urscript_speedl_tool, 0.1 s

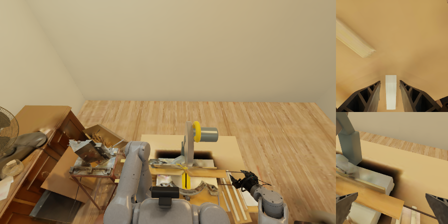R 403 940 316, -23 60 77, 95 -2 30, 78. L -230 1226 258, -27 94 21, -61 0 -79, 22. Camera 1239, -1 75 66, 100 2 0

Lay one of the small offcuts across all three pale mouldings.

speedl(in_tool([0.000, 0.000, 0.000, 0.00, 0.00, 0.00]), a=5) # right
rq_move(0) # right
speedl(in_tool([-0.006, -0.002, -0.017, -0.02, -0.02, -0.04]), a=5) # left
rq_move(185) # left
